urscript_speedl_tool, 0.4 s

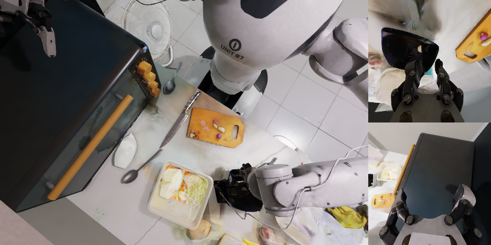R -334 338 219, -29 56 -77, -94 -2 33, 120. L 211 671 -72, 0 100 0, -19 0 98, 29. Camera 771, 0 98 19, 100 0 0

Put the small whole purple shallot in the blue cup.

speedl(in_tool([0.000, 0.000, 0.000, 0.00, 0.00, 0.00]), a=5) # right
rq_move(0) # right
speedl(in_tool([0.061, 0.257, 0.009, 0.00, -0.01, -0.39]), a=5) # left
rq_move(194) # left
